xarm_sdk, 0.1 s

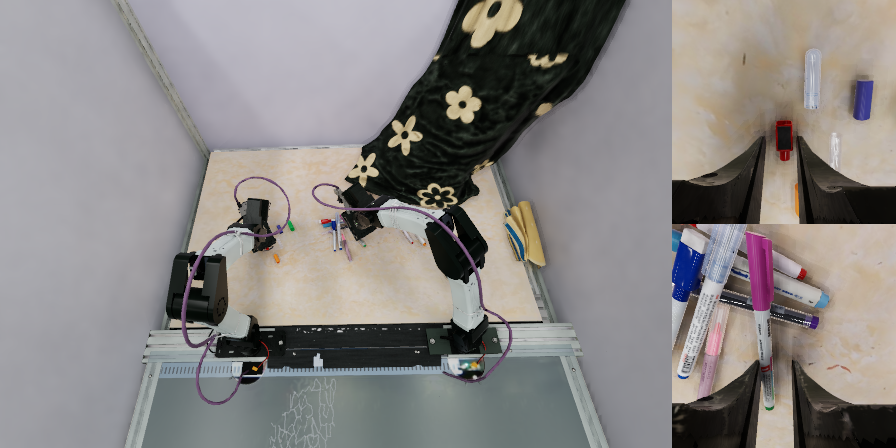R 349 -23 17, 36 24 -90, 55 -84 0, 26. L 319 297 22, 48 21 -85, 42 -91 2, 26. Camera -159 27 963, 50 2 -87, -1 -100 -3
right.set_servo_cartesian([349.2, -22.9, 17.2, -179.7, -25.8, 33.1])
right.set_gripper_position(232)
left.set_servo_cartesian([318.8, 297.0, 22.4, 178.8, -31.8, 25.6])
left.set_gripper_position(232)

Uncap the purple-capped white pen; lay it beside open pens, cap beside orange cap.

right.set_servo_cartesian([346.0, -23.2, 16.2, -179.1, -25.3, 33.0])
right.set_gripper_position(0)
left.set_servo_cartesian([320.7, 289.3, 88.3, 175.2, -31.0, 28.1])
left.set_gripper_position(239)
